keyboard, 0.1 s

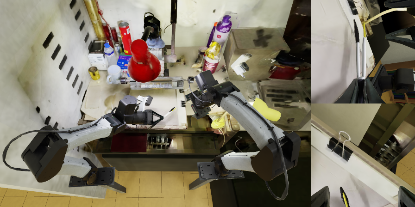R 156 682 402, -30 92 26, 43 37 -82, 72. L 8 696 358, 89 41 19, 46 -82 -36, 9. Camera 855, -2 85 53, 100 2 0

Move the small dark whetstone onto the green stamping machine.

R> d6 f6 w6 k1 e1 x1 L> a5 i1 e2 j1 x9
